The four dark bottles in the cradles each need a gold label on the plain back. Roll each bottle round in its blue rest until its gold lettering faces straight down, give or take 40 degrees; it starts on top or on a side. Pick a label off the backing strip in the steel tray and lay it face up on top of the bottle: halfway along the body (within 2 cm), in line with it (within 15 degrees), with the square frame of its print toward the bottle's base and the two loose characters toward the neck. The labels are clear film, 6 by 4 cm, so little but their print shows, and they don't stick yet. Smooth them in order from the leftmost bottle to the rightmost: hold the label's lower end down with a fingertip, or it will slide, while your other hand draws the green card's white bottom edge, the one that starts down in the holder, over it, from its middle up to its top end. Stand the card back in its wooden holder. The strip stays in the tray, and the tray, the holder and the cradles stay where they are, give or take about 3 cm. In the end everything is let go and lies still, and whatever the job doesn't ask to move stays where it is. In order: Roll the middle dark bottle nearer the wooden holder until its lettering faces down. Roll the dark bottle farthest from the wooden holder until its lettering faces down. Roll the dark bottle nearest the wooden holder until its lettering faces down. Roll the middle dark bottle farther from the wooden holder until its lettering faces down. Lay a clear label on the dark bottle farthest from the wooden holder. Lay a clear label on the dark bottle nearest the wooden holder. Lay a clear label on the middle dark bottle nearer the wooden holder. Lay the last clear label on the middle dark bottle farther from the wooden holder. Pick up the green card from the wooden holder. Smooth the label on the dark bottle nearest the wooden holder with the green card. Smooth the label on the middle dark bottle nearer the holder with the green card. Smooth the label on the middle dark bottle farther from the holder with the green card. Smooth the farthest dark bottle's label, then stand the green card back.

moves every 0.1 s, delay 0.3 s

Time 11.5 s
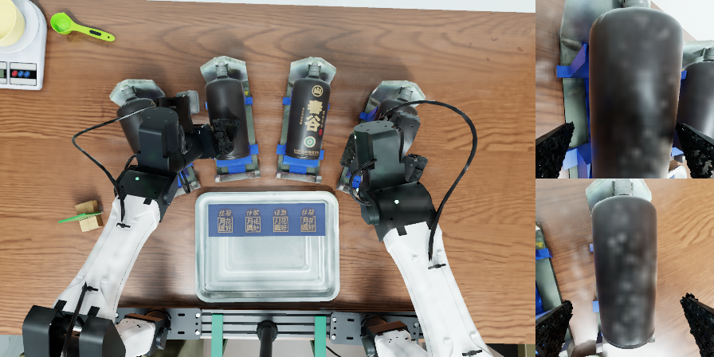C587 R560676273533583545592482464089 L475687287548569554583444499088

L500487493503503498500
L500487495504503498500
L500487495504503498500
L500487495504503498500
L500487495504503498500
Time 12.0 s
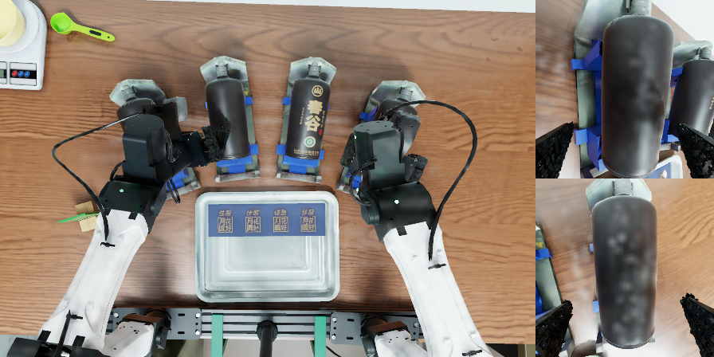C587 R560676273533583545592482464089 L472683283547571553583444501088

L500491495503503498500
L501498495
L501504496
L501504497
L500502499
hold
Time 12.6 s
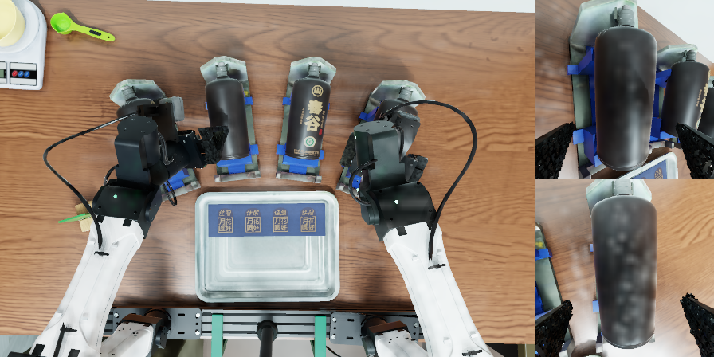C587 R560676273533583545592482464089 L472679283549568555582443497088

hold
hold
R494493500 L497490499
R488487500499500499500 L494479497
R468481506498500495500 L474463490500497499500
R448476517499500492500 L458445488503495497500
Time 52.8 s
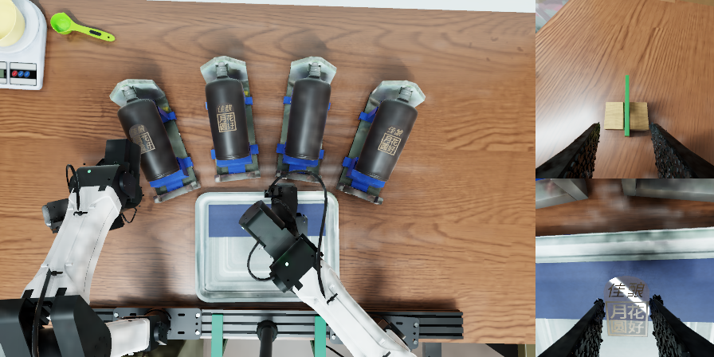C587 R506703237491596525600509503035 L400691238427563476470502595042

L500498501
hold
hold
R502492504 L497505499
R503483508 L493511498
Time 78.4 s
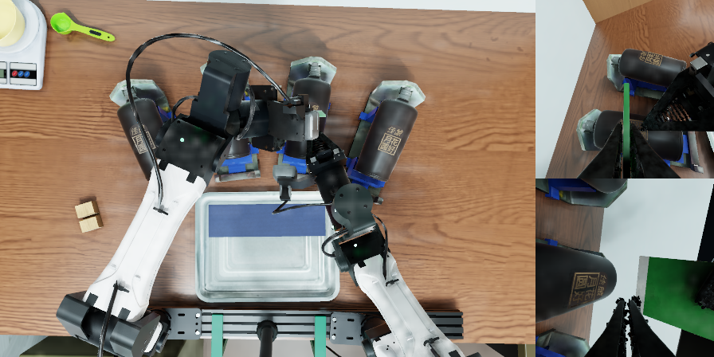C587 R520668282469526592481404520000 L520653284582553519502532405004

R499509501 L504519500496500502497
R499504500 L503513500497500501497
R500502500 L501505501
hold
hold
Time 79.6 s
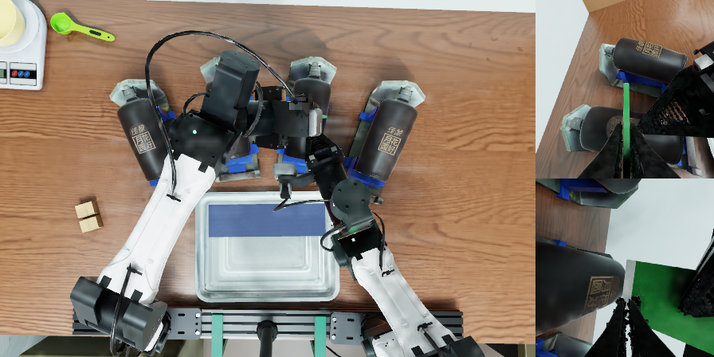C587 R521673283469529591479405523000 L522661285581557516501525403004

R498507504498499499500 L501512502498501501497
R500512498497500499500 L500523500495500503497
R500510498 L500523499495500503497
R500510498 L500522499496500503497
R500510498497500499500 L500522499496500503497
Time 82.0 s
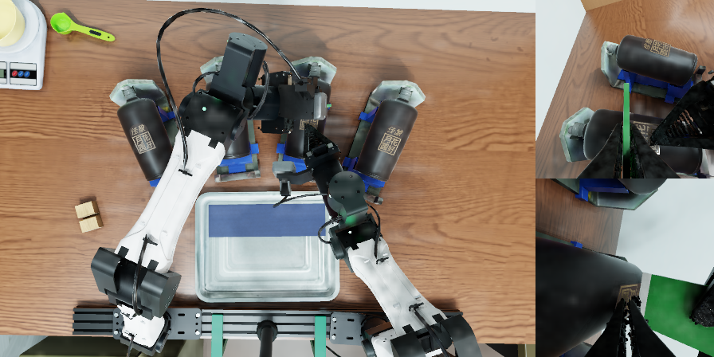C587 R520679284469533589476407527000 L524663292582556511499521402004

R500509498 L487501523505496504497
R500508498 L487502522505496504497
R500508498 L489500518504498504497
R500508498 L491500517503498504497
R500508498 L491500517504498503497
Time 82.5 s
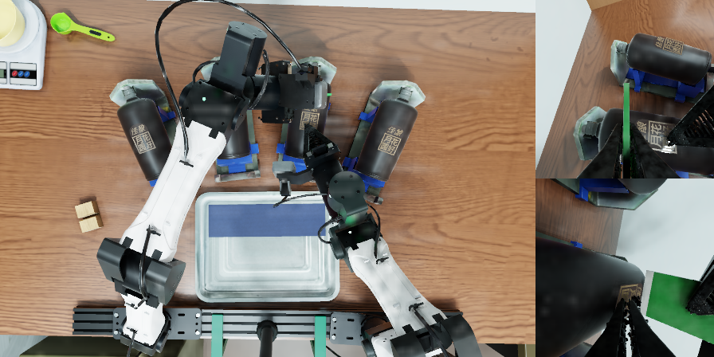C587 R520679284469533589476407527000 L524663296581557514500524403004

R500508498 L490501514504498503497
R500508498 L490502511503498503497
R500508498 L490502510502498503497
R500508498 L490503510502498502497
R500508498 L500500500500500500497
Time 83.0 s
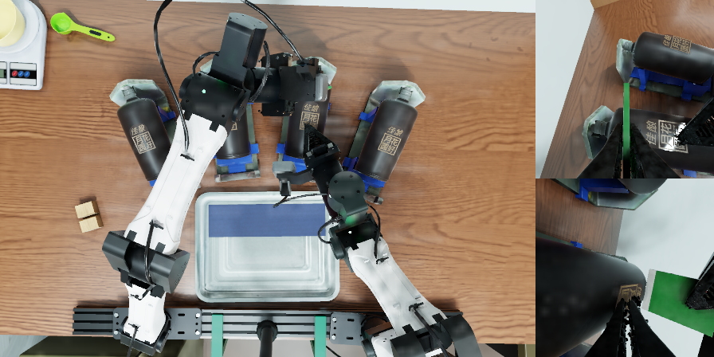C587 R520679284469533589476407527000 L524663299581557515500525403004

R500508498 L500500500
R500508498
R500508498
R500508498
R500508498
R500508498
R500508498
R500508498
R500508498
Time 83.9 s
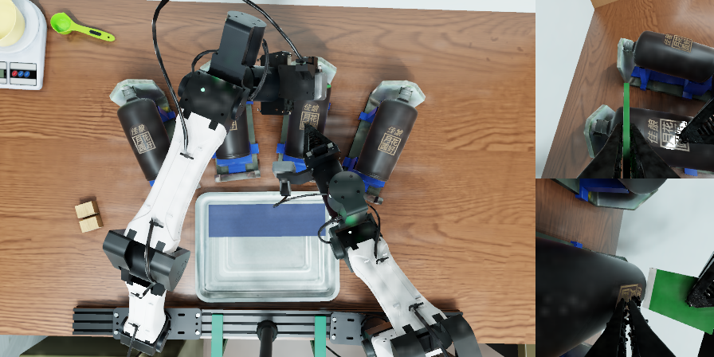C587 R520679284469533589476407527000 L524663299580558515500525403004

R500508498
R500508498
R500488499502500501500 L499480497504500499497
R500468499507500503500 L498461494508500497497
R501457498510500504500 L497447491510500496497
R501447497512500505500 L496434487513500495497
R500451499512500505500 L497437487512501495497
R500462499509500504500 L497447488510501495497
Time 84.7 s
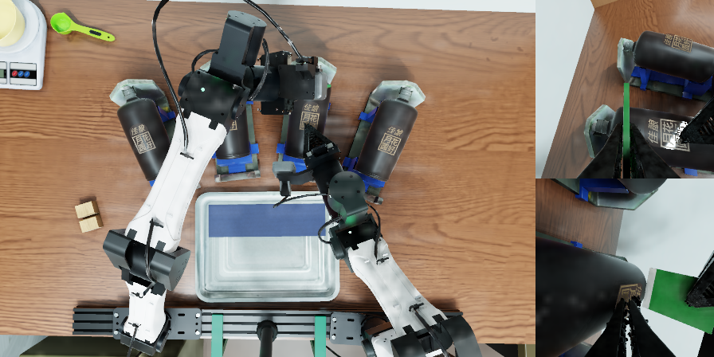C587 R520679284469533589476407527000 L524662300580558515500525403004

R500472500507500503500 L499462490507501496497
R500473500506500503500 L499472492505501497497
R500474500506500502500 L499473492505501497497
R500473500506500503500 L499473492505501497497
R517477495505501501500 L512478485505501498497
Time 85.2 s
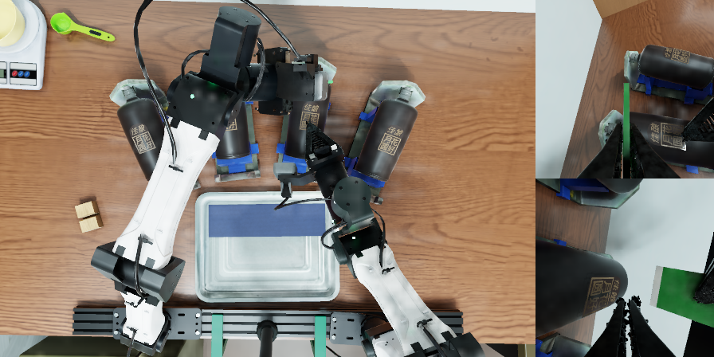C587 R521673283468528590478405522000 L523653299581555519501531405004

R533486490503502500500 L524488479504501498497
R556496481500503497500 L542504472
R566502476498503495500 L556518464498501501497
R567501475499502495500 L561524461497500502497
R561499476500501495500 L559523463497498502497
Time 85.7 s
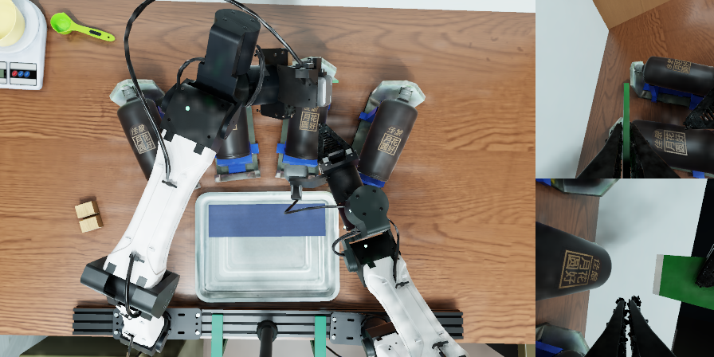C587 R528666281470523593480404518000 L526645296583550524502540408004

R548505482500499496500 L553519467498496500497
R537510488500497496500 L550517470499495499497
R518514496499496497500 L540518475498494499497
R505514501499496498500 L533519480497494499497
R498512503499496499500 L519518489497495500497
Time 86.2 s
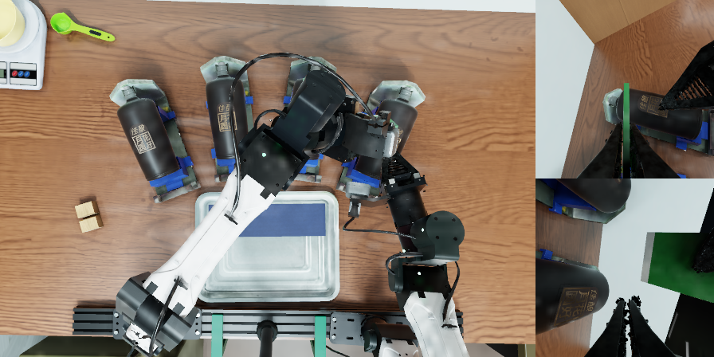C587 R558666272482526595478405522000 L552652279585549521498542409004

R499512501498498500500 L510518495497495501497
R500508500 L504517499497496501497
R500507500 L502515500497497502497
R500507501 L502512498497498502497
R501507501 L503510498497499501497
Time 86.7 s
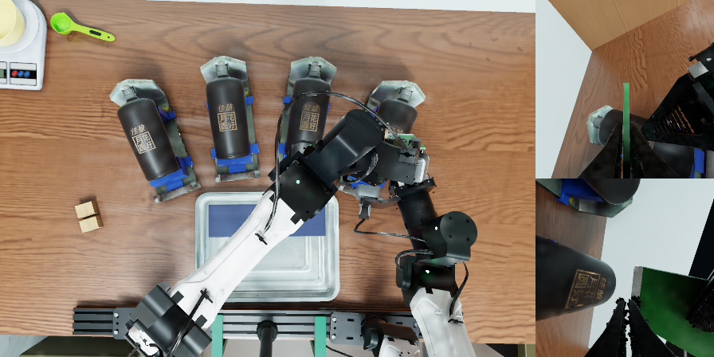C587 R561668272479526594476405521000 L563655272586546524502543410004

R501506500 L503510497497499501497
R501503500 L503510497497499501497
L503510497
L502509499
L501508500
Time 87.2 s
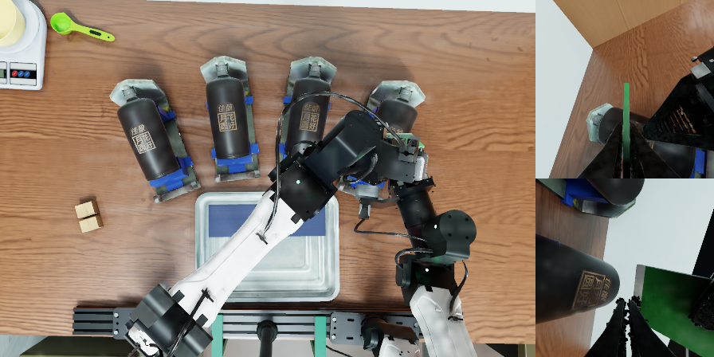C587 R561670272479527594476405522000 L563656272585546525503542409004

L500507501
L500506501
L500505501
L501504501
L501504501
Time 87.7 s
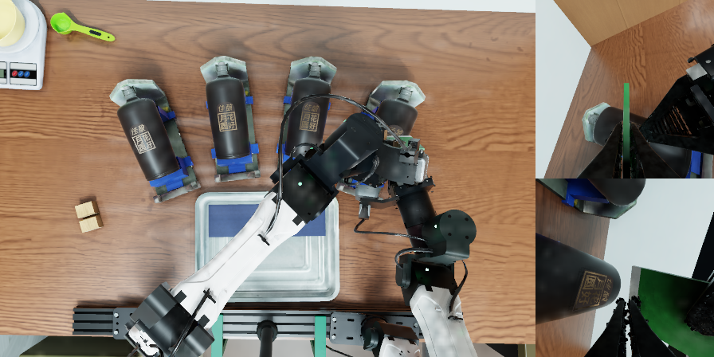C587 R561670272479528594476406522000 L563657271585547524503541409004

L500504501
L500504501
L500502501
hold
hold
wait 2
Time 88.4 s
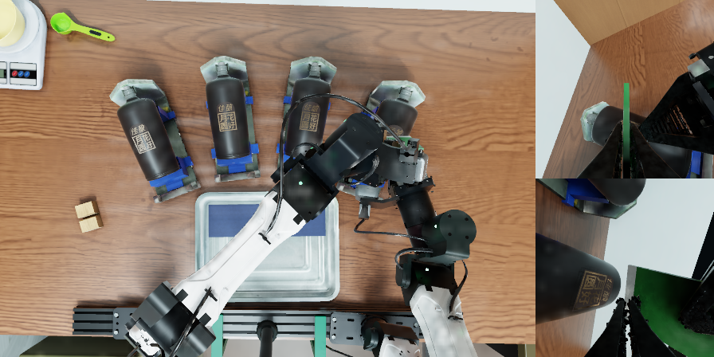C587 R561670272479528594476406523000 L563658272584548524503541409004

R499499506501499499500 L499497506502501500497
R498497511501498499500 L497495512503502500497
R498505511498498500500 L500503512501502501497
R498506510498498500500 L501507510500503501497
R498508508497499500500 L502510508500502501497
R498508507497499500500 L502512506500502501497
R499511502497500501500 L503518499498501502497
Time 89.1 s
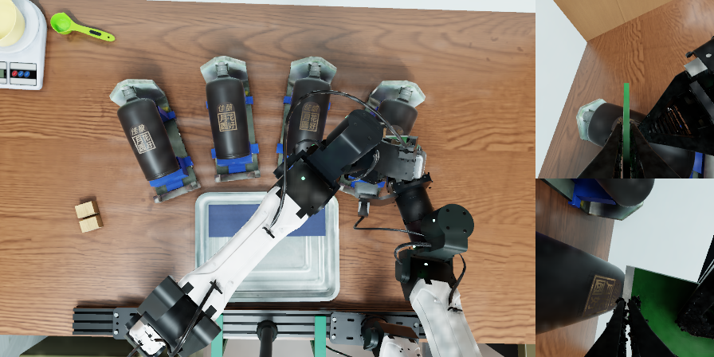C587 R561675273478531592476406526000 L563664273583551523501539408004

R500515496495500501500 L505530494495500505497
R500511496496500501500 L504530495495500505497
R500510496496500501500 L502529497496500505497
R500510496496500501500 L502529497496500505497
R500510496496500501500 L502529497496500505497
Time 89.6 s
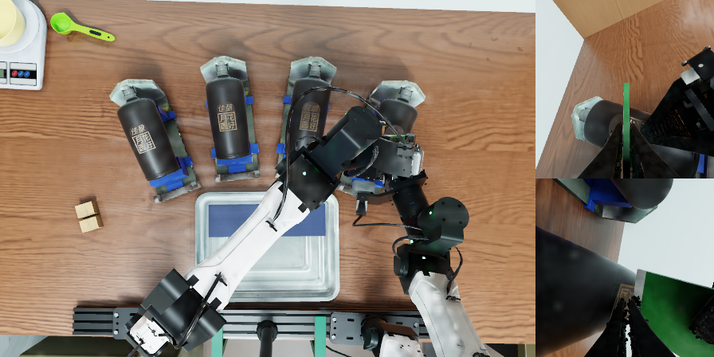C587 R561679273477535591477407530000 L564665274583551522501538408004

R499510496496500501500 L502529497496500505497
R499510496496500500500 L502529497496500505497
R499510496496500500500 L502529497496500505497
R500510496497501500500 L502529497496500505497
R500508497 L502529497496500505497
R500509497497501501500 L502529497496500505497
R500509497497501501500 L502529497496500505497
R500508497 L502529497496500505497
R500508497 L499523504498498504497
R500508497 L496517512501497503497
R500508497 L493510518503496502497
R500508497 L491504523505495501497
R500508497 L492503524504496501497
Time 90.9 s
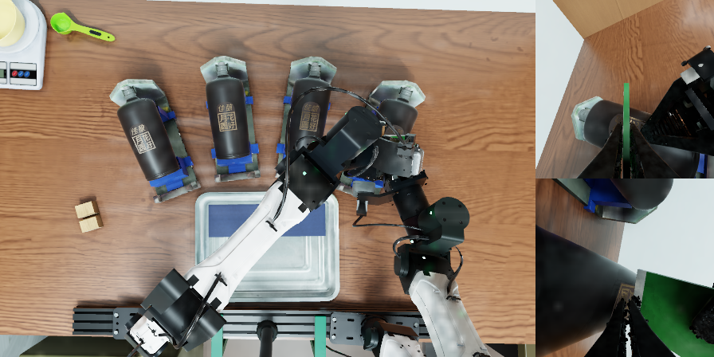C587 R561679273477535591477407530000 L564665274583551522501538408004

R500508497 L492503526504496502497
R500508497 L492502528503496502497
R500508497 L492502528503496503497
R500508497 L493502528503495503497
R500508497 L493502528504495503497
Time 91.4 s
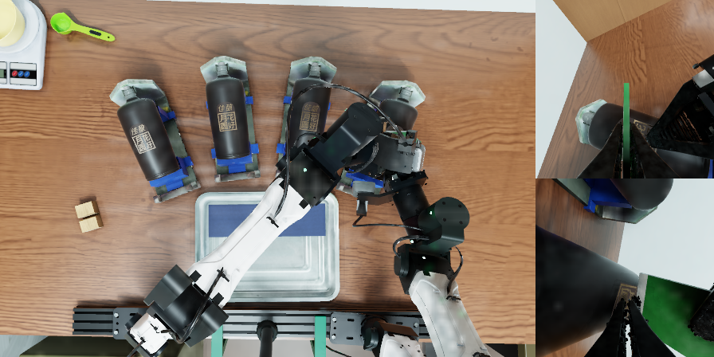C587 R561679273477535591477407530000 L565664276585549522501540408004

R500508497 L492502527503495503497
R500508497 L492502527503495503497
R500508497 L492502523503496502497
R500508497 L494504519502497502497
R500508497 L496504517502498503497
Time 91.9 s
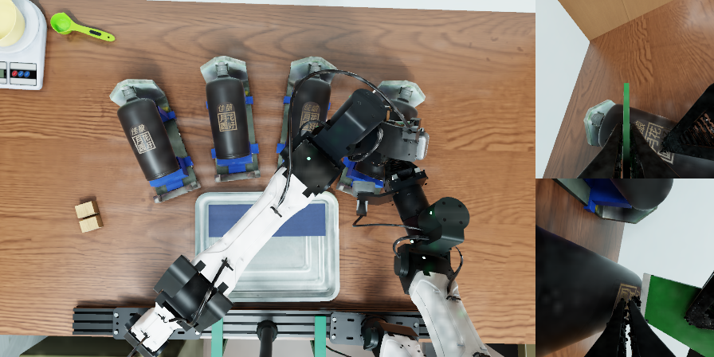C587 R561679273477535591477407530000 L566664281584549523502540408004

R500508497 L496504516502498503497
R500508497 L496505516502498503497
R500508497 L495504516501498502497
R500508497 L495504515501497502497
R500508497 L494505513501497502497
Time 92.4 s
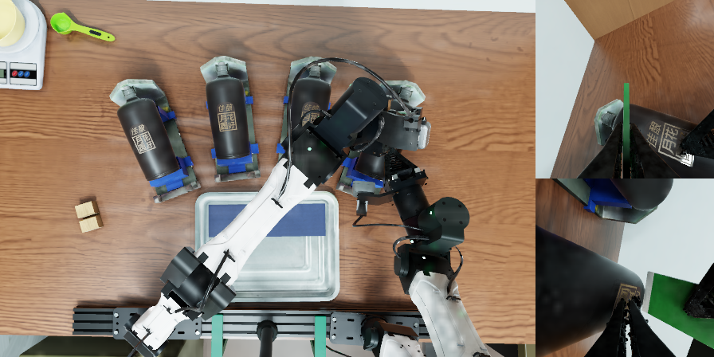C587 R561679273477535591477407530000 L566663285584549525503541409004

R500508497 L494505510501498502497
R500508497 L495505508500498502497
R500508497 L495505508500498502497
R500508497 L500500500500500500497
R500508497 L500500500
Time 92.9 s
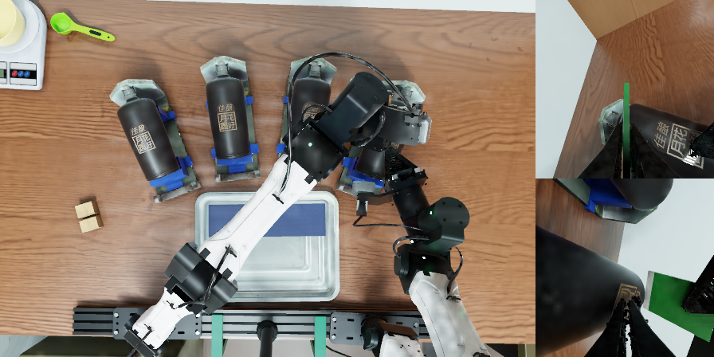C587 R561679273477535591477407530000 L566663287584549525503542409004

R500508497
R500508497
R500508497
R500508497
R500508497
R500508497
R500508497
R500508497
R500508497
R500508497
R500491498503500500500 L498478497503500498497
R500474499508500499500 L496455495506500495497
R500465498510500498500 L494440492508500493497
R500456499513500498500 L491424490510500492497
R500458503514500498500 L492427489510500492497
R500467503511500498500 L493438491508500493497
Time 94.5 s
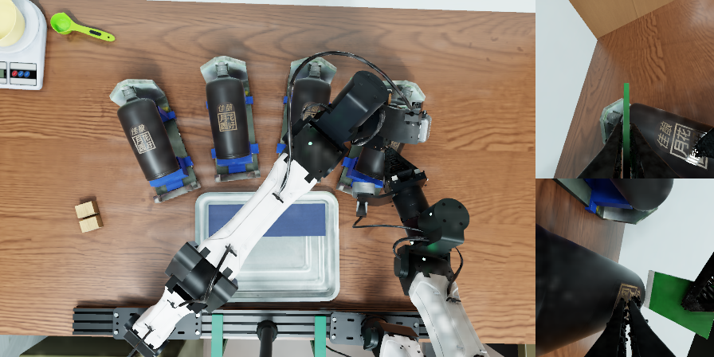C587 R561679272477535591477408530000 L566663288583549526504542409004

R500475503509500499500 L495453492507500494497
R500475504509500499500 L497464494505501495497
R500475504509500499500 L497467494504501496497
R501474504509500499500 L497466494505501496497
R500473499507500499514 L488468491503499496497
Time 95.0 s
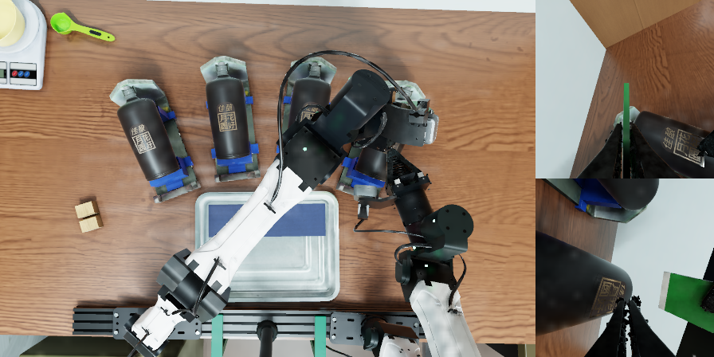C587 R561675272477532592476407527000 L565652287585544529506546411004

R500474494505500499508 L479473489501498497497
R501479488503500499521 L462489486491488499497
R501485485502500500516 L449507486481478501497
R501491483501500500530 L441518486473468501497
R500497481500499500521 L438518487471463500497
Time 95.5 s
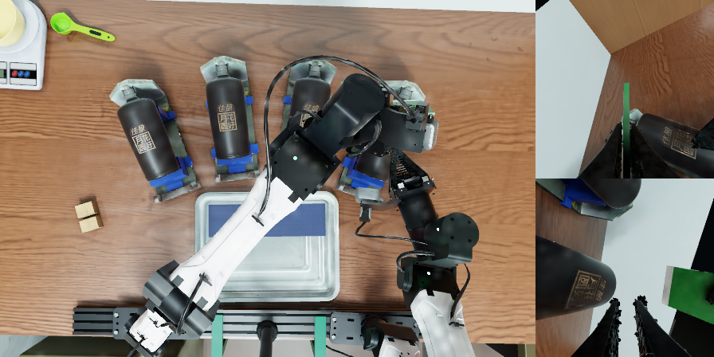C587 R561667270477526594475405521013 L560644284586541531508548413004

R500498480499499500530 L435519488471459499497
R499498479499499500521 L434520489471456498497
R499497474500498500530 L433523489472454497497
R499496471500498500521 L433524489473452497497
R499496461500498500512 L432524489475451496497
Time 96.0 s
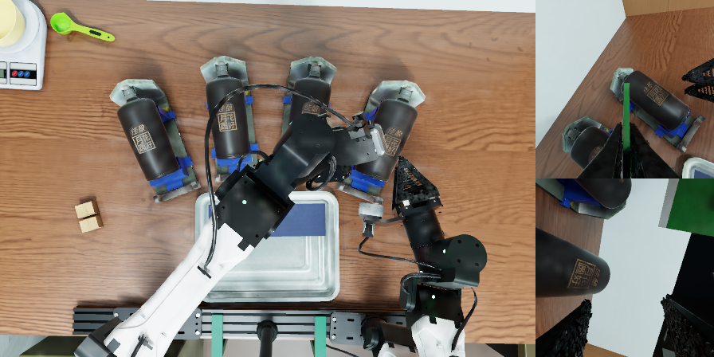C587 R561663263479525594475405520061 L536647276569556546541522412004

R498494453 L432523490478450496497
R497492461502498499500 L431522489481449496497
R496491474503497499500 L431523487483448497497
R496497488501496500500 L431523487485447497497
R497502495500497500500 L431523487487447497497
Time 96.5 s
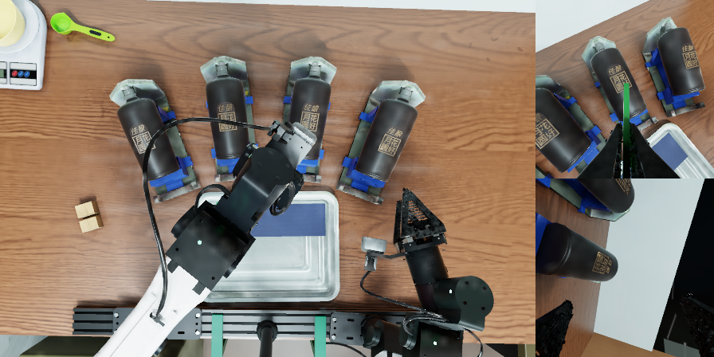C587 R562660245480525595475405520089 L506654268535575556587497450004

R497504498 L430523486490447498497
R497504499 L430523485491447499497
R498504499 L430522484494447501497
R498503499 L430522483496447502497
R499503499 L429523482498447504497
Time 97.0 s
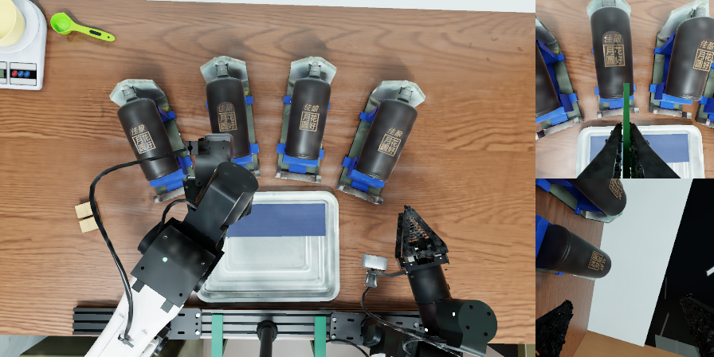C587 R561659242479523595474405517089 L480660261503585552600493506004

R500502500 L428522481499448505497
R500502500 L428522480501449507497
L429522479502450509497
L429522478504452512497
L428522477504453514497
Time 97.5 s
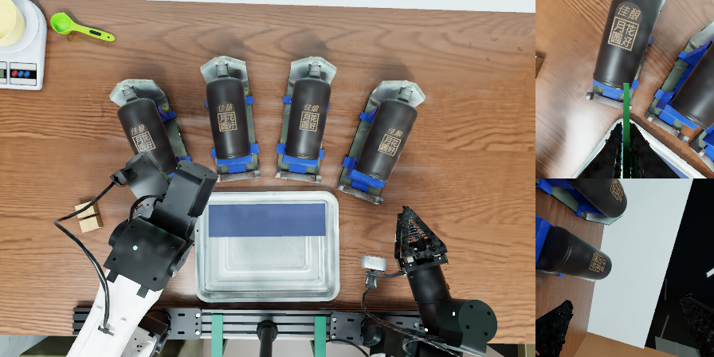C587 R561659242478523595474405517089 L452668254470588536575499566004

L427524475504454517497
L427525475503456518497
L428528474503458520497
L429528475504460522497
L438527478503466522497
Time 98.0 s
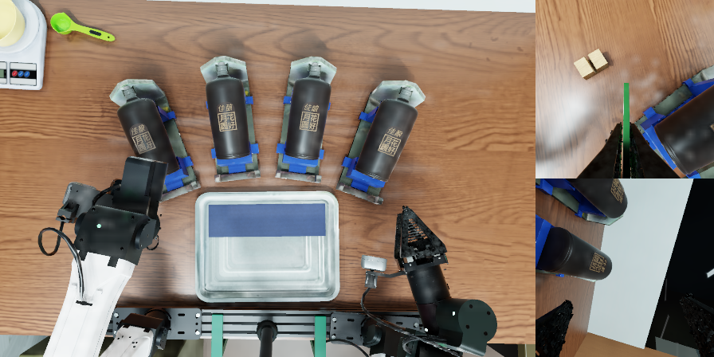C587 R560659242477523595474405517089 L423675245445582513522499597004

L446526479502472521497
L463521484500482516497
L475518487498490511497
L487512492497496508497
L492509492495498505497
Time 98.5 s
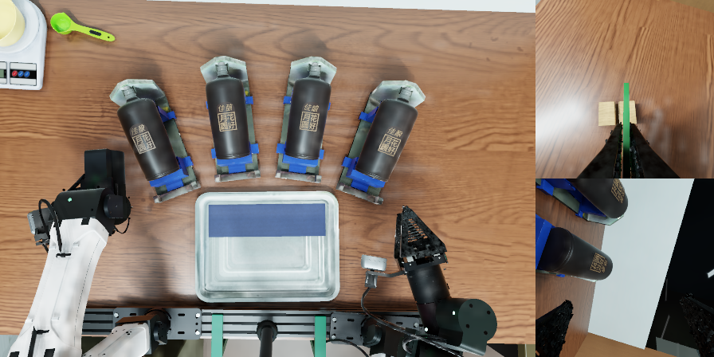C587 R561659242477524595474405518089 L397686237428568487473490596004

L495507493494499504497
L496507494494499504497
L496507495494499504497
L497508495494499504497
L498506495496500503497
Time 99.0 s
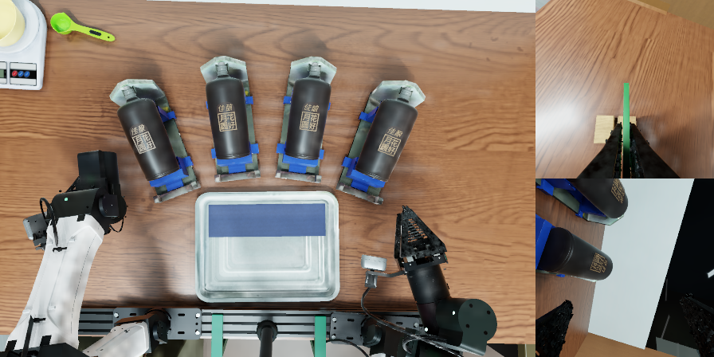C587 R561659242477524595474405518089 L395687237426566486470487595004

L499503497
hold
hold
hold
hold
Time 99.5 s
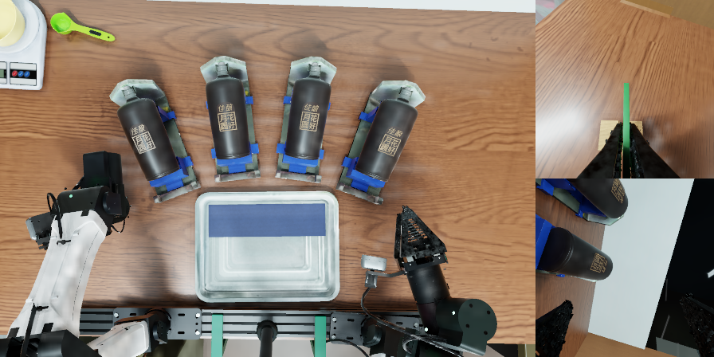C587 R561659242477524595474405518089 L394689235424563482470491595004

hold
L500501501
L500502502
L501502502
L501501502
L500500502
hold
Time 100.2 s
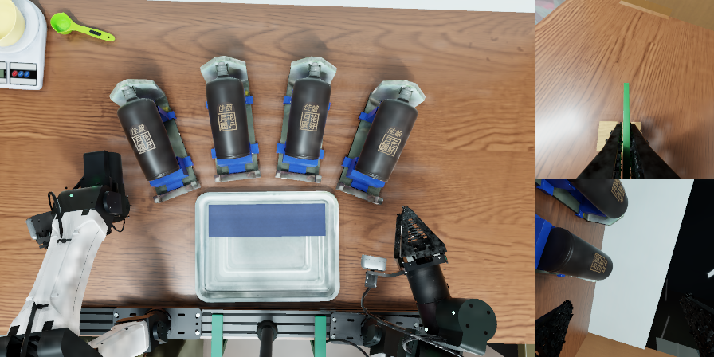C587 R561659242477524595474405518089 L394689235424562482470491595004

L500499502
L500499502
L500499502
L500499502
L500499502
L500499502
L500499502
L500499502
L500499502
L500499502
L500499502
L500499502
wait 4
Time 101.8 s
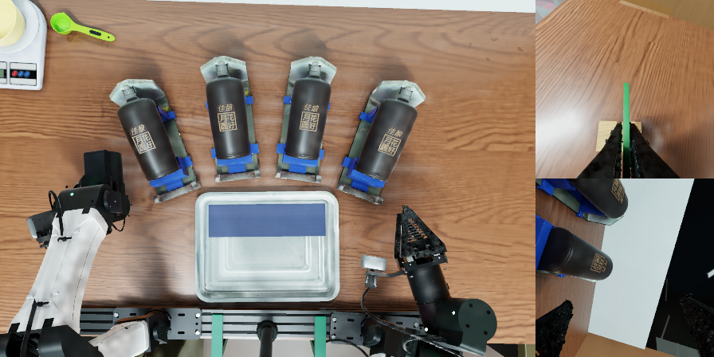C587 R561659242477524595474405518089 L394689236424562482470491595004

L500504499498500499497
L500508499496500499497
L501511498494500499497
L501512497494500499497
L501511497495500499497
L500510497496500499497
L500511498496500499497
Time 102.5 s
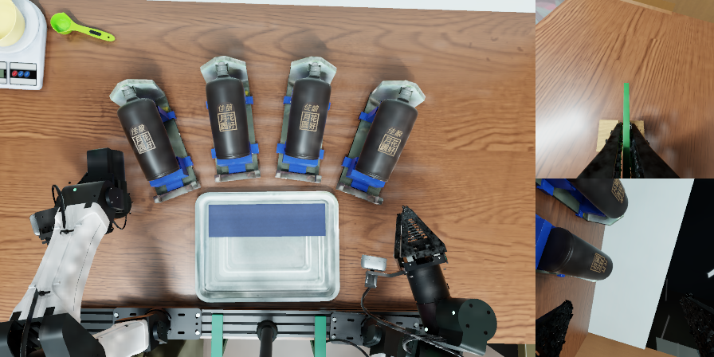C587 R561659242477524595474405518089 L394692236424562480470495595004

L500511498496500499497
L501511499497500499497
L501510500497500500497
L501507499
L500504499
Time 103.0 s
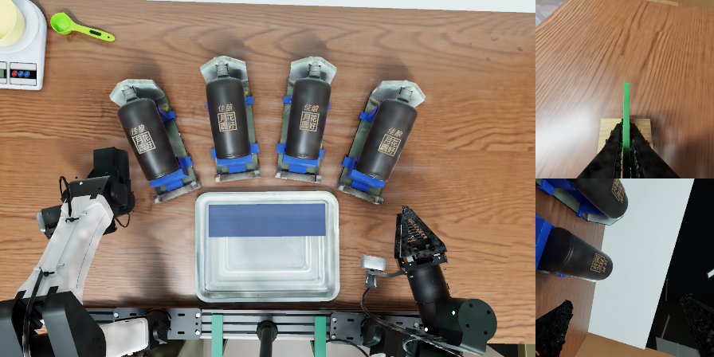C587 R561659242477524595474405518089 L394696235425562476470501595004

hold
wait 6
L500501499500500499540
L500501499500500499540
L501500499500500499525
L501500498
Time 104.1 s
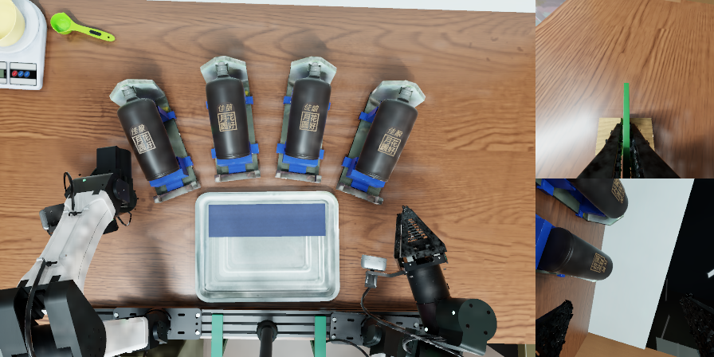C587 R561659242477524595474405518089 L394698235425561475470503595011

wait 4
L503493500
L506487501
L509478503
L512470510504500501500
L512466515507500502500
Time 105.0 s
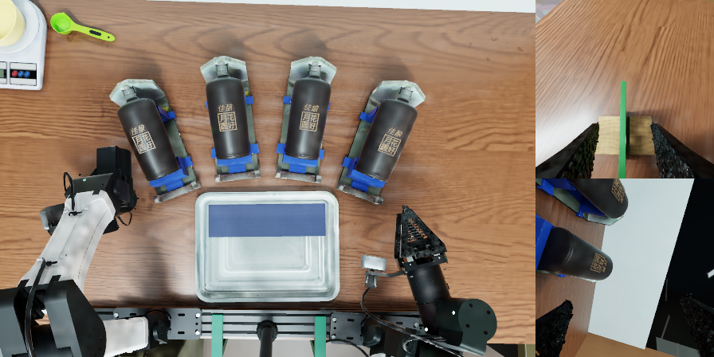C587 R561659242477524595474405518089 L394698234426561474470504595044

L511466514508499502500
L506459505507498501500
L502451498507498501500
L499444494508499501500
L497443493507499501500
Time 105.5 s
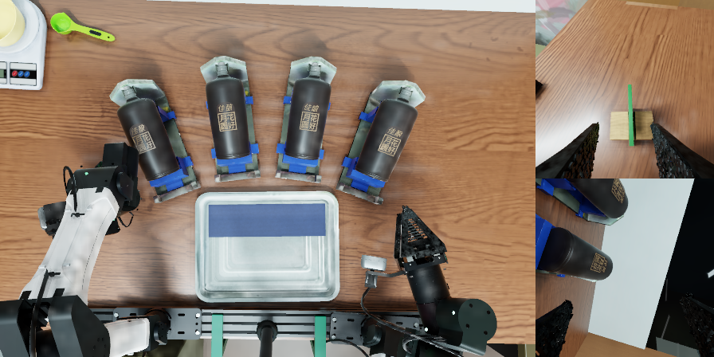C587 R561659242477524595474405518089 L399688234425560472471508595044

L497456495506500501500
L498468498505500501500
L498481499
L497487501
L497490501
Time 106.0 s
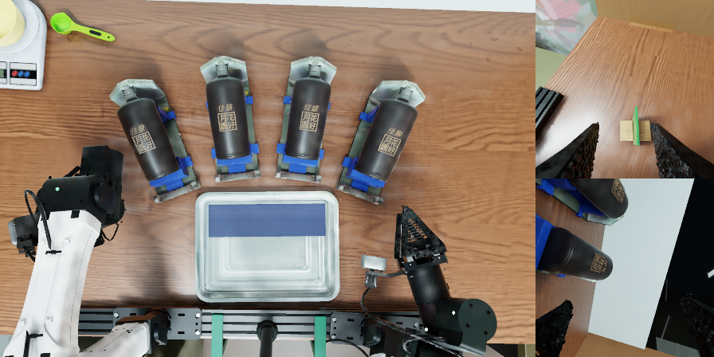C587 R561659242477524595474405518089 L399670231425561474470504595044

L497490501
L498490501
L498490501
L498492501
L498495501
L499498500
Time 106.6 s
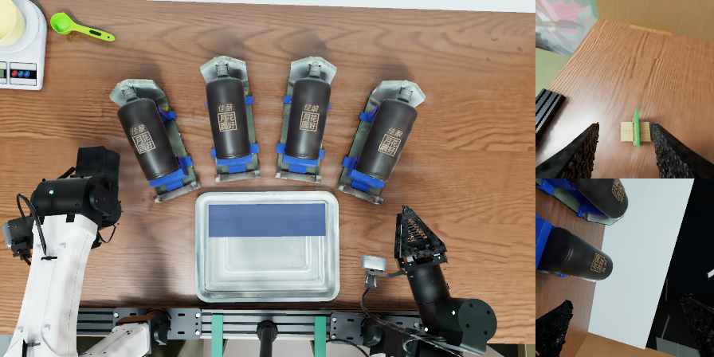C587 R561659242477524595474405518089 L399668231425562475470503595044

hold
hold
hold
hold
hold
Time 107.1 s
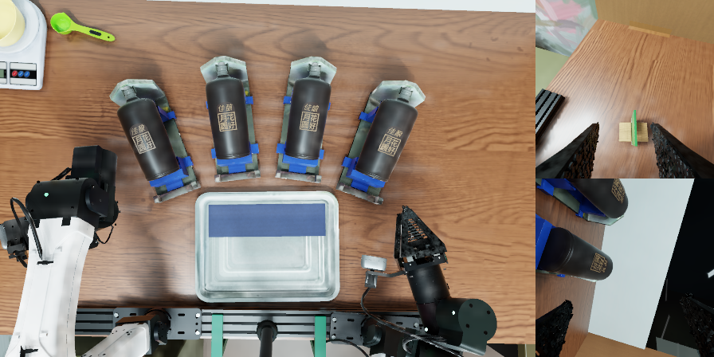C587 R561659242477524595474405518089 L399666231425562475470502595044

hold
hold
hold
hold
hold
